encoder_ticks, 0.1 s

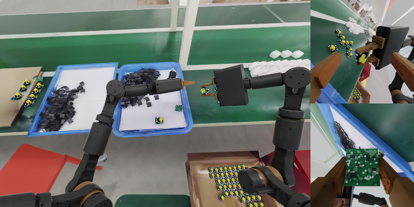R joints 151 -101 88 92 38 -102 -95, 588 -205 120, 32 73 -60, -71 -24 -66, 31. L joints -122 -130 107 -85 -37 62 11, 592 -127 157, 27 -96 -10, -58 -25 78, 59. Base. Head 0 55. Camera 190 -2 596, 57 0 -82, 0 -100 0
3769,902,3046,3100,2483,893,967,31,666,570,3271,1077,1629,2750,2173,59,0,0,2048,2048,2674

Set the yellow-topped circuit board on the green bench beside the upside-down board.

3777,920,3000,3100,2458,876,933,20,667,574,3270,1063,1628,2760,2167,57,0,0,2048,2048,2673
